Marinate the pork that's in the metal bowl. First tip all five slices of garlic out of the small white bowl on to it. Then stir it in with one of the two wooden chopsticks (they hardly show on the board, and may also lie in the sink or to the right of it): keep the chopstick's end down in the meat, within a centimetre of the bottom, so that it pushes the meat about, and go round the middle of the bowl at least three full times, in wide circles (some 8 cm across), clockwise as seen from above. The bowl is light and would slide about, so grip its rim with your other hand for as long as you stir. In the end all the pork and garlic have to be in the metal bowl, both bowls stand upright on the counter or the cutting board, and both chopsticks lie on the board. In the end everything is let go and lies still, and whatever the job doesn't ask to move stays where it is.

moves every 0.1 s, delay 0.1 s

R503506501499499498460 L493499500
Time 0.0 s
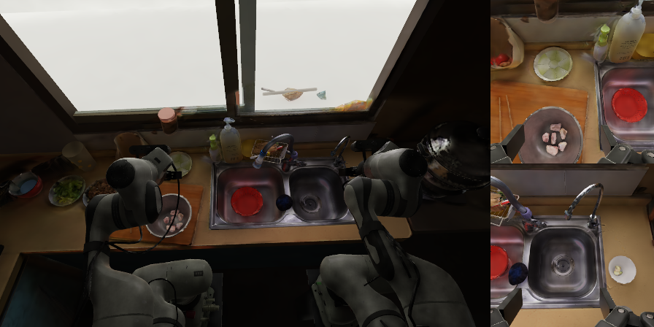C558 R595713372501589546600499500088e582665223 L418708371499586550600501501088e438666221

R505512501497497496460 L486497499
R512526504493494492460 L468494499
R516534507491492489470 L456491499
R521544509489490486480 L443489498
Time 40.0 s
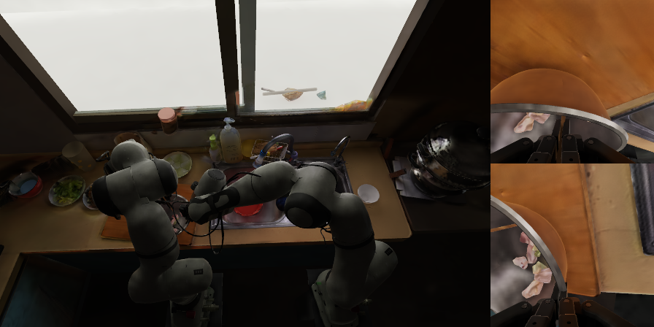C558 R424788355454587480587539470003e541665329 L404788374542576450576500564005e420655331

L529499479
L515500477
L504500480
L498500489
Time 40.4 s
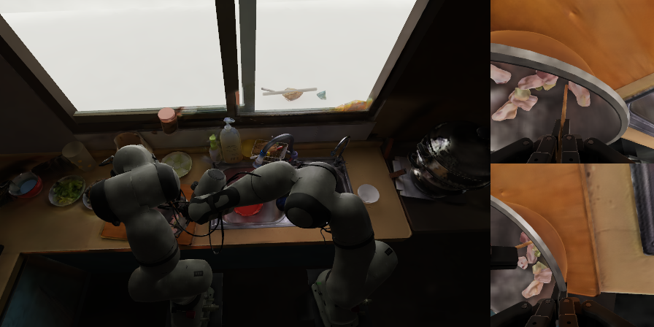C558 R424788355454587480587539470003e541665329 L412787366542576451576500565005e422651326

L499500497
hold
hold
hold
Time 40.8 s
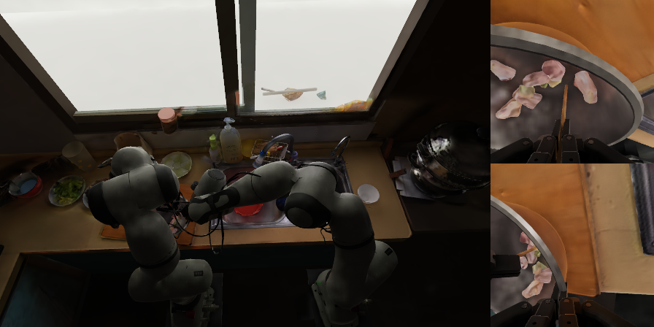C558 R424788355454587480587539470003e541665329 L411787364542576451576500565005e422649324

hold
L501500493
L502500486
L497499475
L491498470
L480499472
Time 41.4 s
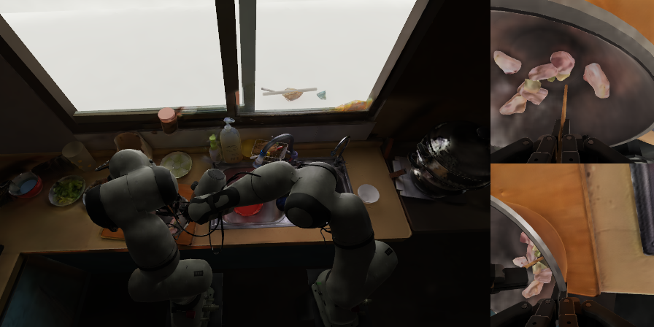C558 R424788355454587480587539470003e541665329 L410787358542576450576500565005e422648321

L474500478
L468500492
L466499501
L468500514
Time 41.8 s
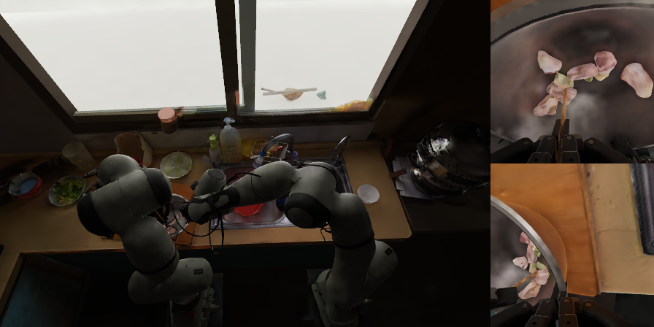C558 R424788355454587480587539470003e541665329 L399787351542577452576499565005e419648319

L472500521
L483500530
L491499534
L504500535
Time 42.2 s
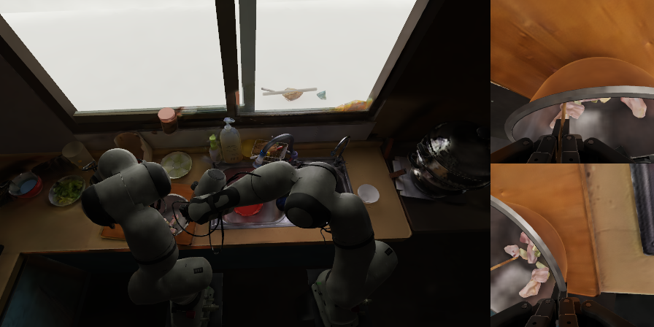C558 R424788355454587480587539470003e541665329 L390787361542576451576500565005e416653327

L511500535
R502501498 L521501529
R501501498 L528500520
R501501498 L533500507
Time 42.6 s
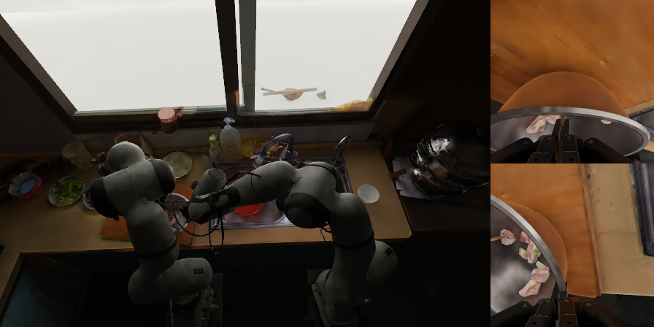C558 R424788355454587480587539469004e541665329 L398787374542576450576500565005e418656332

R501501498 L534499499
R501501498 L532499485
R501501498 L528499478
R501501498 L518500470
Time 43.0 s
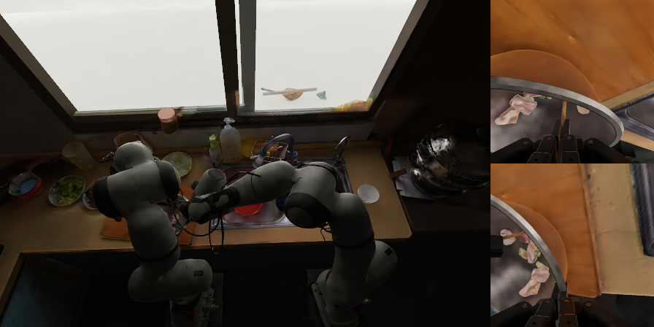C558 R424788355454587480587539469004e541665329 L409787371542576450576500565005e421653329

R501501498 L510499467
R501501498 L497499465
R501501498 L488499467
R501501498 L477499474
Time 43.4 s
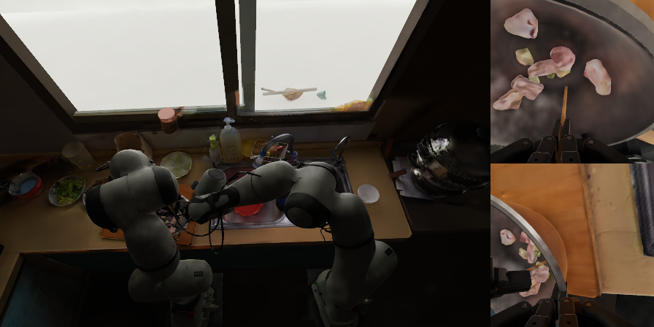C558 R424788355454587480587539469004e541665329 L410787356542576451576500565005e422648321

R501501498 L472500480
R501501498 L468499492
R501501498 L466500500
R501501498 L468500514
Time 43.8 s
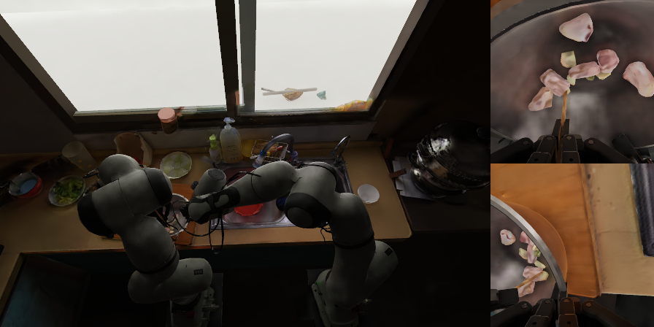C558 R424788355454587480587539469004e541665329 L399787351542577451576500565005e419648319

R501501498 L472500521
R501501498 L483499530
R501501498 L491499534
R501501498 L504500535
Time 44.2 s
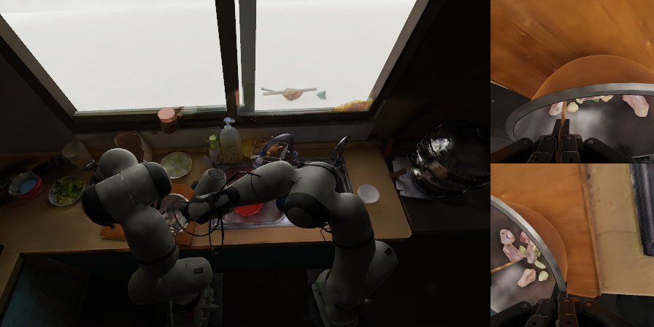C558 R424788355454587480587539469004e541665329 L390787362542576450576500565005e417653328

R501501498 L510501536
R501501498 L523500526
R501501498 L527500524
R501501497 L532500512
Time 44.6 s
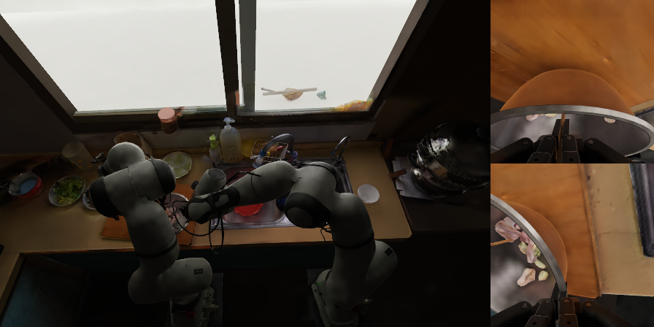C558 R424788356454587481587539469004e541665329 L396787372542576450576500565005e418656332

R501501497 L534499502
R501501497 L532499486
R502501498 L529499478
R501501498 L515499476
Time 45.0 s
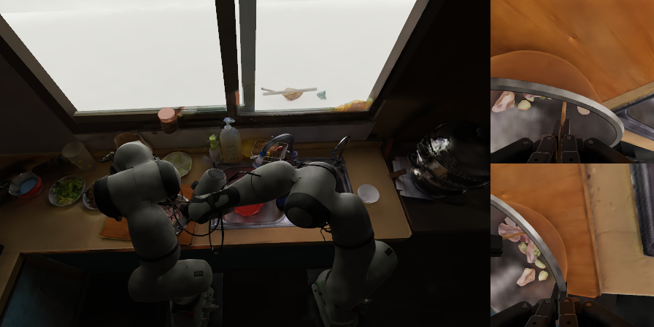C558 R424788355454587480587539469004e541665329 L410787369542576450576500565005e422653329

R501501498 L505500479
R501501498 L497499489
R501501498 L499500496
R501501498
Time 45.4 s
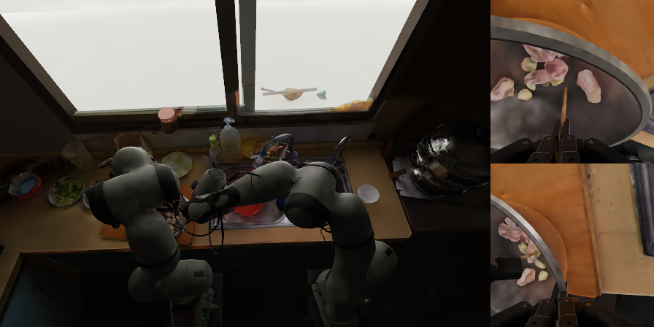C558 R424788355454587480587539469004e541665329 L411787364542576451576500565005e422650324

R501501498
R501501498
R501501498
R501501498
R501501498
R501501498499499500536 L498494500
R501501498499500500536 L496489500
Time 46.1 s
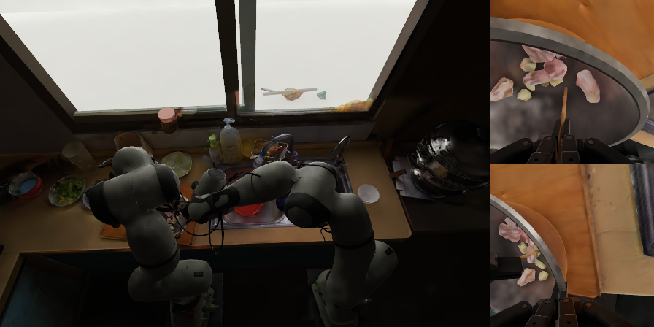C558 R424788355454587480587539470005e541665329 L411787364542576451576500565005e423649323

R501499499499500500535 L491475499
R500494502501500501525 L487466498500500501495
R505486502500500501516 L484456499501500502495
R510482503500500500506 L483453499502500503495
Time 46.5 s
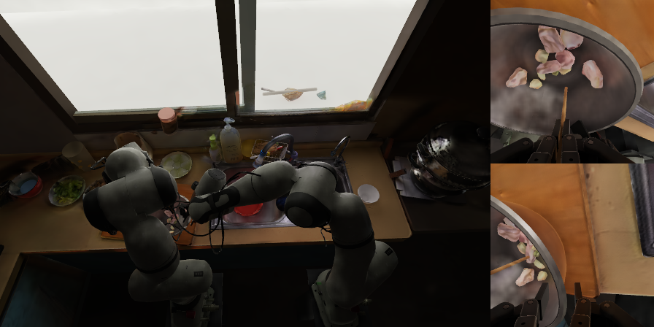C558 R424788355454587480587539470037e541664329 L407777364541577451576500565005e422647318

R522472506500500499540 L480461505503498506495
R530468506501500499540 L477471512505497510495
R545470506503499498540 L474490525508495516495
R553475505504499497536 L472500534510493522495
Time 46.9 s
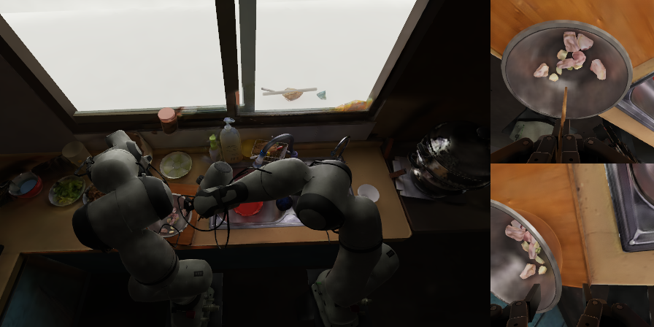C558 R436776358456588482588538471061e550655322 L396762371531587460573506569005e423642308

R559479504505499497527 L469510539512492525495
R561479504506499497517 L468513541513492527495
R563480503506499496508 L466515539513492527495
R562480503506499496500 L466516536513492527495
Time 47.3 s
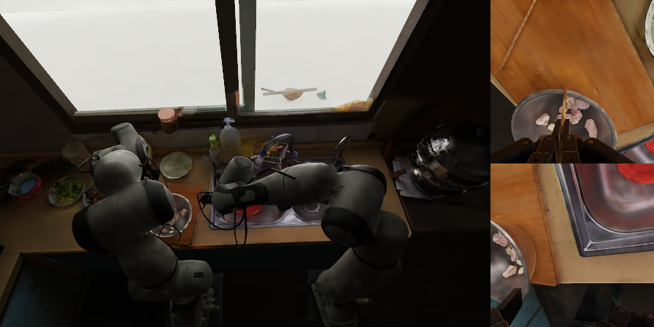C558 R461769360462592489590535476088e562644307 L383766388499598481559516579005e424642307

R561480504505499497500 L463518533513492526495
R563481505505499497500 L461521532513492526495
R562481504506498496500 L459519531512492526495
R561480503506498496500 L458516532513492527495
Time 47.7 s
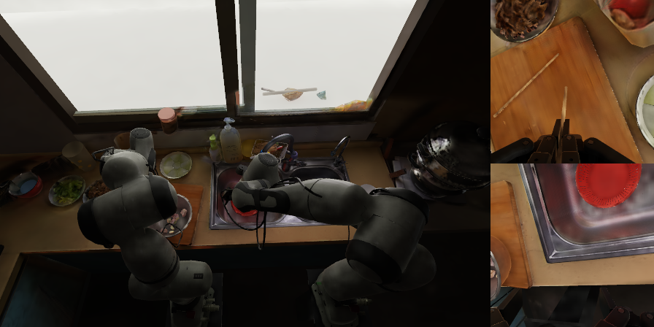C558 R487761362467594495593532480088e572639286 L367774402464593498543518589005e425645314

R561481503506499496500 L456511532513491528495
R563481505506499496500 L455508532513491529495
R562481505506499496500 L463511524513492527495
R536488502503499498500 L480509514509495517495
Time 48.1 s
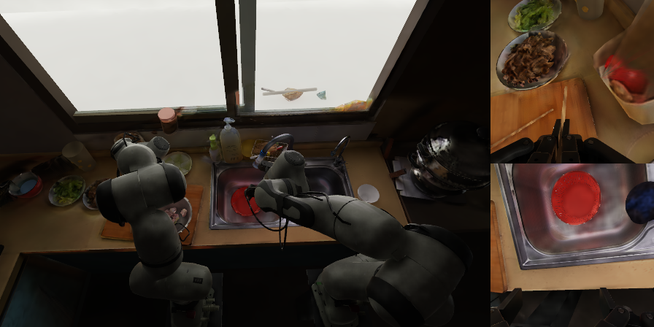C558 R512754363473596504595527484088e578640267 L351778415432573508525513596005e429652328

R537488502503499498500 L483514506509495517495
R546487504504499497500 L482522499510494520495
R567480505506499496500 L487539496511494524495
R564479502506498497500 L500549494507495517495
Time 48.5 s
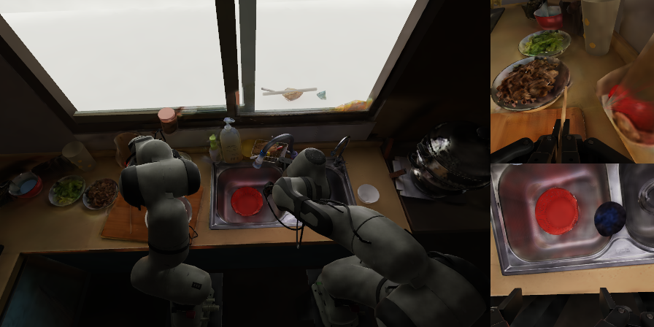C558 R532748365477597509596524487088e582644253 L346789413415552510514505599005e436663341

R560482504506499496500 L498537498505497511495
R561482505506499496500 L495524499503499503495
R562481504506499496500 L495519498
R561481504506498497500 L499512501
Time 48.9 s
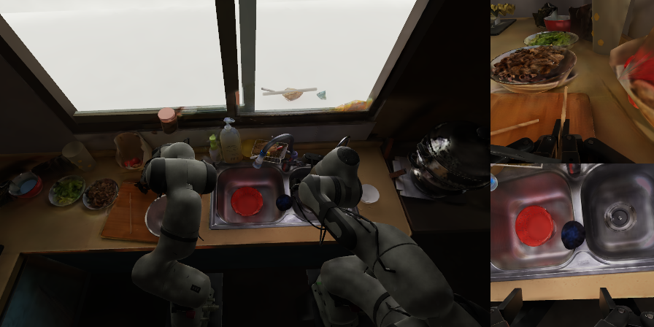C558 R554742366482597516598520490088e583650241 L345801412410543510512501599005e444676351

R562482505505498496500 L499506502
R555484504505499497500 L499502501500500500517
R548484503504499497500 L499500501500499500517
R531489501503499498500 L499500501500500500516
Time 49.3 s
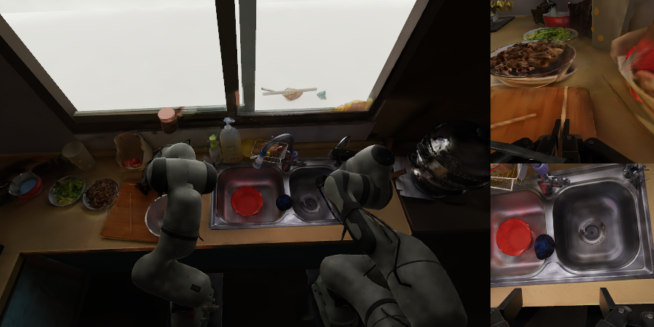C558 R580734368487596524599515494088e580655234 L345803413410543510512501599015e443679352

R520492501 L500500500500500500507
R507496500
R503498500e495501499
Re495501499
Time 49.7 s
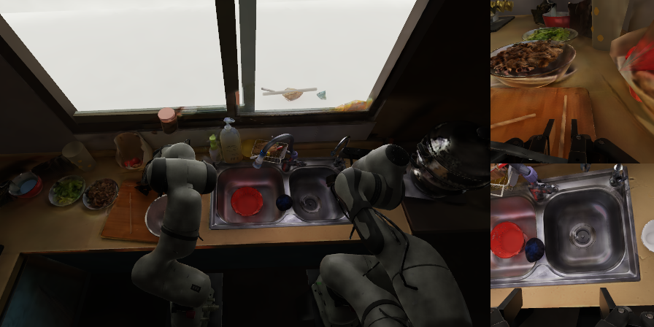C558 R586733368488596525599514494088e578656233 L345803413410543510512501599022e443679352

hold
hold
hold
hold
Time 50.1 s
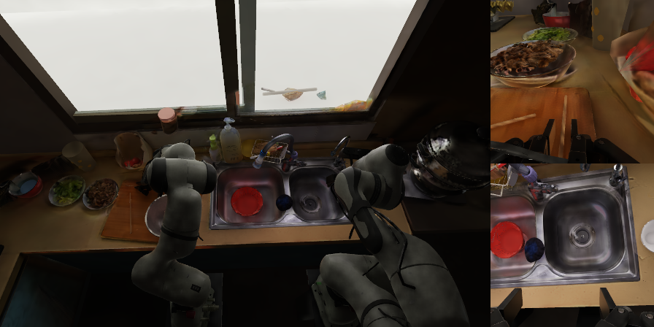C558 R586733368488596525599514494088e578655233 L345803413410543510512501599022e443678352

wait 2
L500495500
L500490500
L501476500
L503465499499501500500
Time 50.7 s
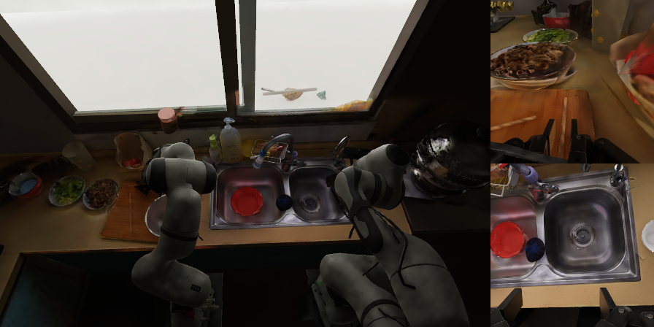C558 R585732368488596525599514494088e578655233 L345800413410543510512501599022e443674349

L509453495498505499540
L514448491497508498540
L517450488497509497540
L517455489497509496540
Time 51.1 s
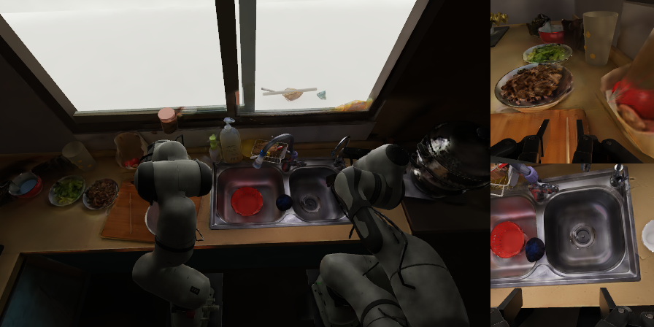C558 R585732368488596525599514494088e578655233 L350780411413546517521504598043e441660337

L512470492497507498540
L508481493498504499535
L503494497499501500526
L501498500500501500517
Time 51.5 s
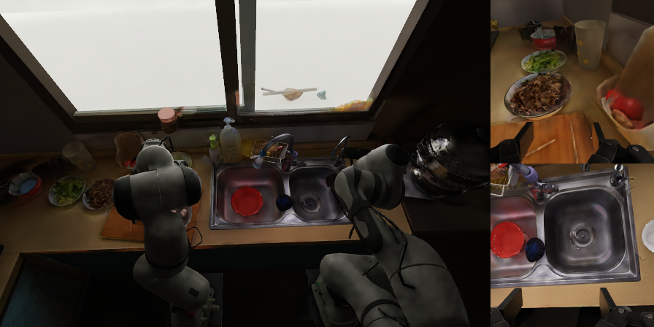C558 R585732368488596525599514494088e578655233 L354771408416549522528505596075e437649325

L499500500500500501508
hold
hold
hold
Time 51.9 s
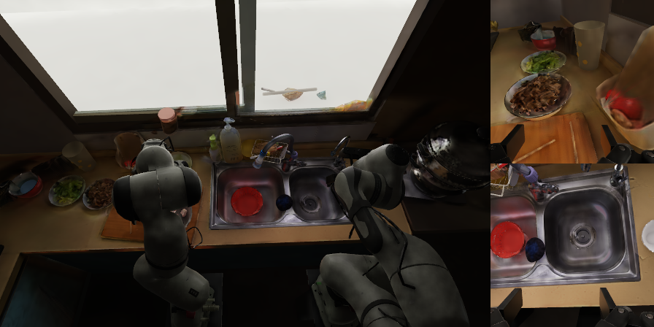C558 R585732368488596525599514494088e578655233 L354771408415549522528506596088e437649324

hold
hold
hold
hold
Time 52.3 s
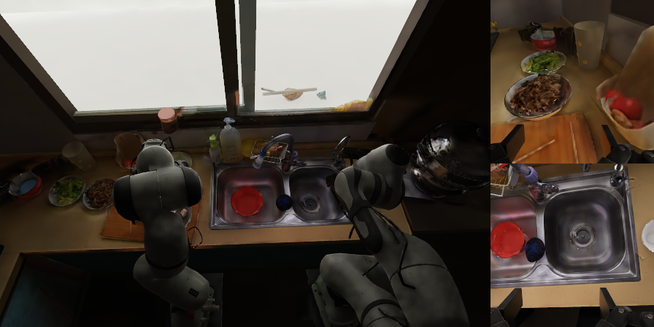C558 R585732368488596525599514494088e578656233 L354771408415548522528506596088e438649325

hold
hold
hold
hold
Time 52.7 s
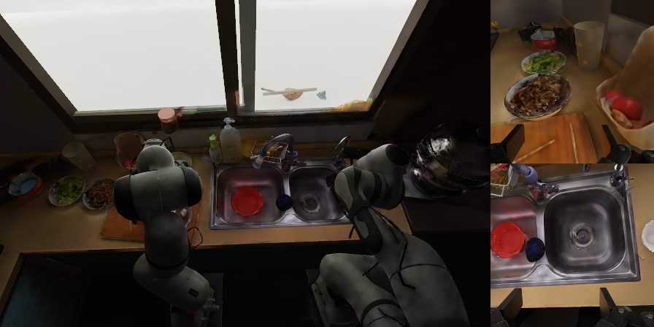C558 R585732368488596525599514494088e578656233 L354771408415548522528506596088e438649325

hold
hold
hold
hold
